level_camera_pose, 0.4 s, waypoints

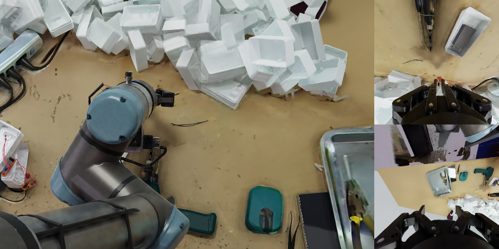R 391 493 184, 9 89 45, -98 -1 22, 88. L -85 822 491, 5 79 61, -100 0 9, 15. Camera 897, 0 89 45, 100 0 0
R598623296509589545402499522088 L479706373505579561400500509015

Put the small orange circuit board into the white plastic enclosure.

L461710346526579555409500542000
